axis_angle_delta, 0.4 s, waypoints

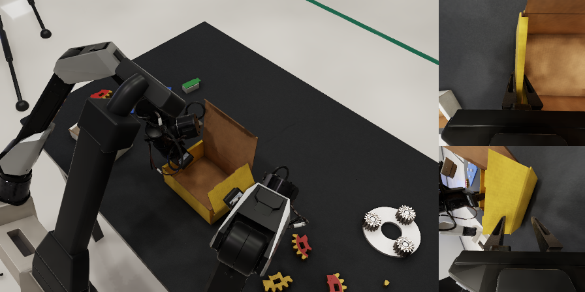R 316 -134 82, 26 70 -66, 24 -71 -66, 53. L 331 88 32, 34 -1 -94, -1 -100 1, 9. Camera -106 -516 964, 45 47 -76, 72 -69 0

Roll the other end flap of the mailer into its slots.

right position: 0.2 3.5 -1.1; rotation: -0.93 0.06 -0.35 4.8; gripper: 5.4
left position: 0.0 0.0 0.0; rotation: -0.25 -0.23 -0.94 0.1; gripper: 0.0
